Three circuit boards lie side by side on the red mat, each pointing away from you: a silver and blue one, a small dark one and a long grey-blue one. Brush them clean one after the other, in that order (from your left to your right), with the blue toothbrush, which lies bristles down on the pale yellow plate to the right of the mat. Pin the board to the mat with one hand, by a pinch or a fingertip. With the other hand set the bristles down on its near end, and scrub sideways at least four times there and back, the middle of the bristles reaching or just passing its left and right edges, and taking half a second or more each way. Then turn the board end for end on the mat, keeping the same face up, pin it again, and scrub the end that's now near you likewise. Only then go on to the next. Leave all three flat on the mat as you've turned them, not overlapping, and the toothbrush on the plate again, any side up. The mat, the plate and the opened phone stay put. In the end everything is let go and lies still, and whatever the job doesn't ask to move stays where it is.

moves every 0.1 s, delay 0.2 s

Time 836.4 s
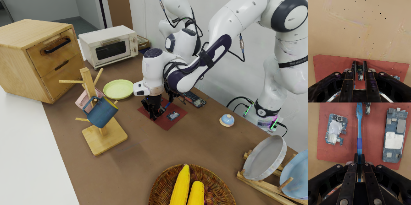C542 R519651422481596479420497561009e523534541 L497658398500600500421500562018e603539416

R499502500495525495492 L500505500
R501502500497515497492 L500505500
R501501500501496501492 L500505500
R501501501504480504492 L500505500
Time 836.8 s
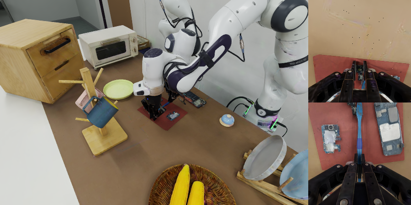C542 R518652422481596480441505581009e524534541 L497658398500600500421500562018e603539416

R501501501506469507492 L500505500
R501501501507464508492 L500505500
R500501501506473506492 L500505500
R498502501504483504492 L500505500
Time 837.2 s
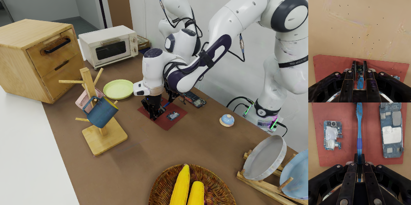C542 R519651422481596480428500569009e524534541 L497658398500600500421500562018e603539416

R498502501500502500492 L500505500
R498503500497517497492 L500505500
R499503500495529494492 L500505500
R499503500494534493492 L500505500
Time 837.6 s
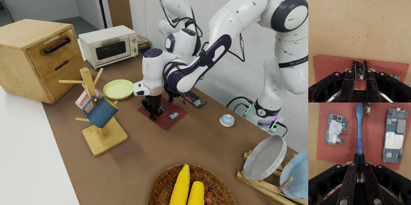C542 R519651422481596479420497561009e523534541 L497658398500600500421500562018e603539416

R499502500495525495492 L500505500
R500502500497515497492 L500505500
R501502500501496501492 L500505500
R501502501504480504492 L500505500
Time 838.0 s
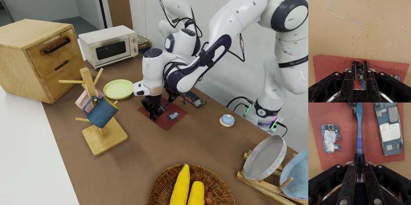C542 R518652422481596480442506581009e523534541 L497658398500600500421500562018e603539416

R501502501506469507492 L500505500
R501502501508463508492 L500505500
R500502500506473506492 L500505500
R499502500504483504492 L500505500
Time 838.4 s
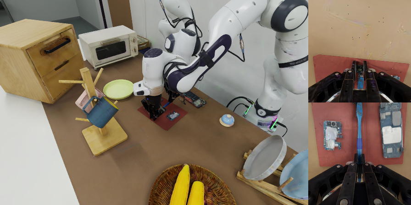C542 R519652422481596479425499566009e524534541 L497658398500600500421500562018e603539416

R498503500500503500492 L500505500
R498503500497517497492 L500505500
R498503500495528494492 L500505500
R498503500494534493492 L500505500
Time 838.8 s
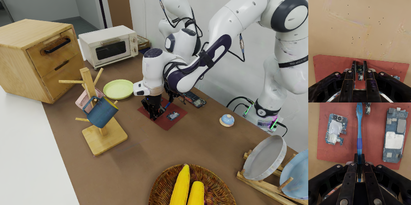C542 R519651422481596479422498563009e523534541 L497658398500600500421500562018e603539416

R499503500496525495492 L500505500
R501502500497515497492 L500505500
R502502500501496501492 L500505500
R501502500504481504492 L500505500
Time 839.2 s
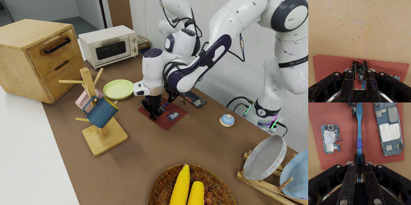C542 R518652422481596480440505580009e523534541 L497658398500600500421500562018e603539416

R501502500506469507492 L500505500
R501502500508463508492 L500505500
R500502500506472506492 L500505500
R499503500504483504492 L500505500
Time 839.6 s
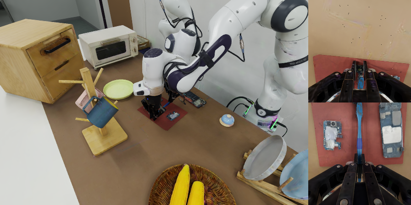C542 R519652422481596480428501569009e524534541 L497658398500600500421500562018e603539416

R498503500500503500492 L500505500
R498503500497518497492 L500505500
R498503500496526495492 L500505500
R498504500495529494492 L500505500
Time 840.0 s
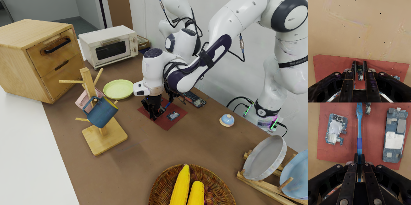C542 R519651422481596479422498563009e523534541 L497658398500600500421500562018e603539416

R499504500496521496492 L500505500
R500503500498512498492 L500505500
R501503500499506499492 L500505500
R501502500 L500505500
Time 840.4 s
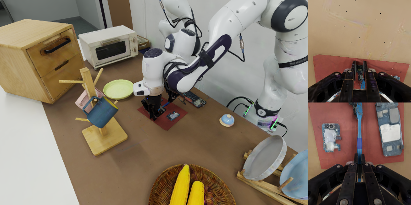C542 R518652422481596480438504578009e523534541 L497658398500600500421500562018e603539416

R501502500 L500505500
R501502500 L500505500
R501502500 L500505500
L500505500
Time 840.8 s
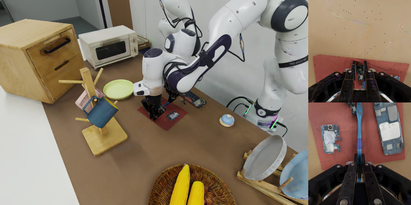C542 R518652422481596480441505580009e524534541 L497658398500600500421500562018e603539416

L500505500
L500505500
L500505500
R501494501 L500503500500500500514
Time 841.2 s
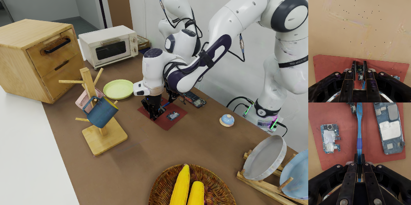C542 R519652422481596480441505580009e524534541 L497658398500600500421500562018e603539416

R502488502 L500501500
R504487504500498500492 L500499500500500500508
R506486508501497501492 L500497499
R508487518502494501492 L500491499
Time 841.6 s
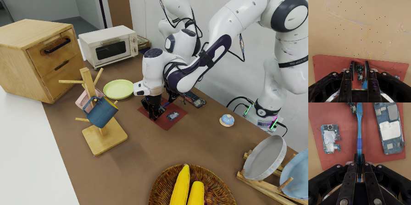C542 R519651422481596479441506581009e524534542 L497658399499600500421499561032e603539416

R509488528502493501492 L498485501
R507489536503492501492 L498480505500501500540
R504489540502491502492 L499476510500501500540
R500490540502491502492 L500475524500501499539
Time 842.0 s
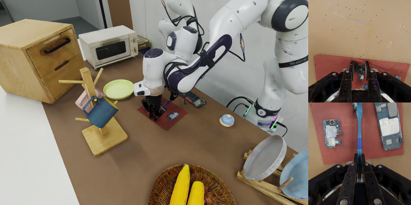C542 R522649426482596480438505578009e527532545 L497657398499600500421499561027e604539416

R498492539501492502492 L501477537500501499526
R498494533501493502492 L502481540500500498513
R497495532501493502492 L503487544
R497496530501493502492 L505491543
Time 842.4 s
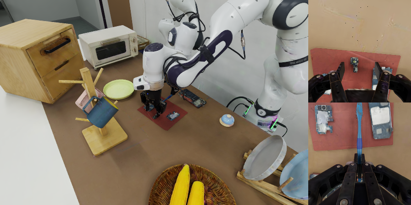C542 R522648435483596480433504575009e531529553 L496653406498600501422498563066e605538418

R497496528501493502492 L505494538
R496497527501493502492 L505497533499500498500
R495497526501493502492 L504498526
R495497524501494501492 L503499520
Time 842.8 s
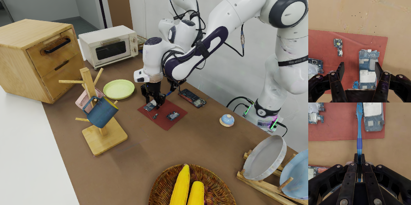C542 R522648442483596480430503571009e535527559 L496654419499600502423498563066e605537421

R494497521501495501492 L501499515
R493498518500495501492 L500500509
R493499515500494502492 L498500505
R493500513501494502492 L497500503
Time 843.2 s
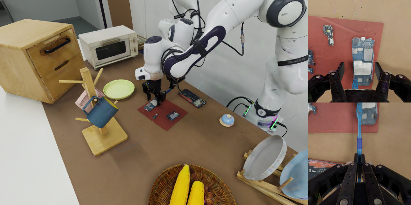C542 R521648447483597480428502569009e537526563 L498655424501600502423499564066e605537423

R494500512501494501492 L495501502
R495499509501495501492 L495500502
R495499506501495501492 L494501502
R495500504501494501492 L494501502
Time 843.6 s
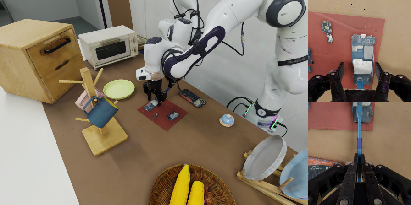C542 R520649451483596480426501567009e538526565 L499657425501600502423500564066e605538423

R496499502500495501492 L494499501
R497499502500496501492 L494498501
R499499502500496500492 L494497501
R499498502501497500492 L494496501
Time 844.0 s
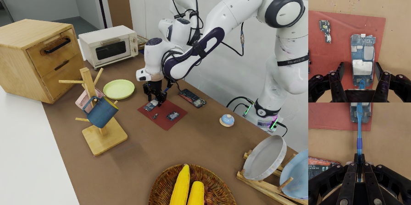C542 R518649451483596480424501565009e538526566 L499658425501600502423500564066e605538423

R499498502501497500492 L494496501
R499498501 L495496500
R500498501 L495496499
R499498501 L496497499
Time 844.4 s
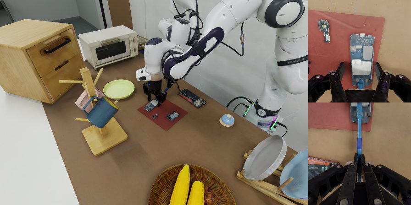C542 R518649451484596479423501564009e538526566 L498658426501600502422500563066e605538423

R499498501 L496497498
R499499502 L498499499
R499500502
R499500502
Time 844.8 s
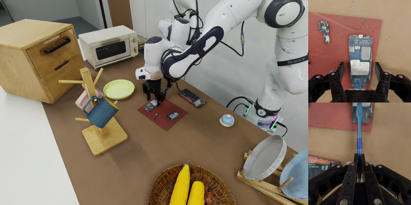C542 R518649451484596479422501563009e539526566 L497657426500600500422500563066e605538424

hold
hold
hold
hold
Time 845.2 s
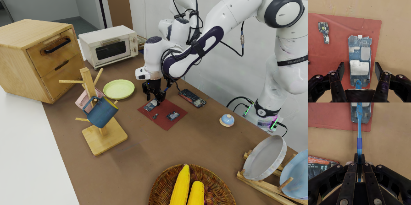C542 R518649452484597480422500563009e539526566 L497657426500600500422500563066e604538423

hold
hold
hold
hold
hold
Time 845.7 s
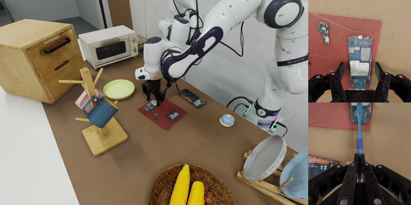C542 R518649452484597480422500563009e539526566 L497657426500600500422500563066e604538423

L500502499500500500493
L500506499500500500493
L500509499500500500493
L500511500
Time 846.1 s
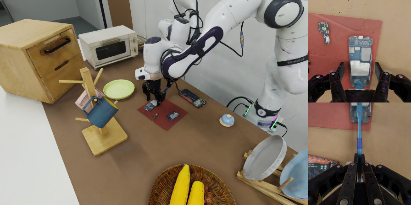C542 R518649452484597480422500563009e539526566 L497657426501600500422500563059e604538423

L499509500
L498508500
L497507500500500502492
L497507500500500502492
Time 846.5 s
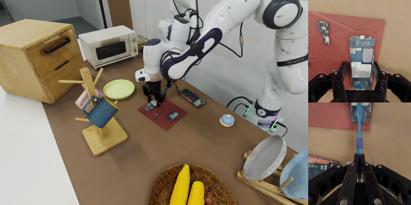C542 R518649452484597480422500563009e539526566 L498659425502600500422501563059e603539423

L498508500500500502488
L500510498500500501495
L500510498500500501492
L501508498
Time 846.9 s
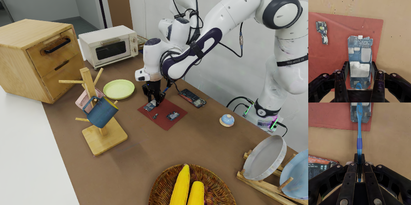C542 R518649452484597480422500563009e539526566 L497659426501600500422500563047e603539423

L501508498500500501491
L501508499500500501495
L501508499500500501460
L501509500500500501462
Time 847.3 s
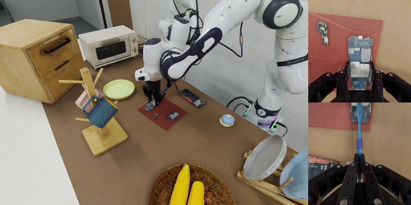C542 R518649452484597480422500563009e539526566 L497658426501600500422501563039e603539423

L501509500500500501462
L501509500500500501462
L501509500
L501508500
